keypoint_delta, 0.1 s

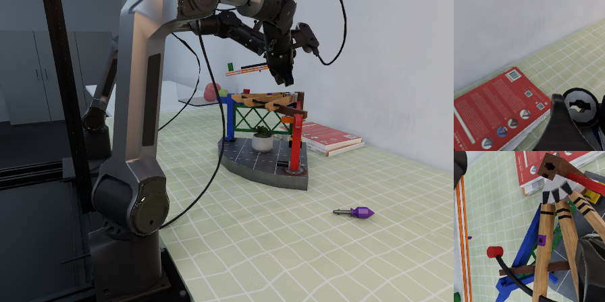R 140 93 798, 20 71 68, 25 63 -73, 0. L 179 49 962, 86 45 -22, -22 -6 -97, 29. Camera 337, 0 34 94, 100 0 0

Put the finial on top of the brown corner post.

R499498488501495504495498505 L518506463497522535484518478
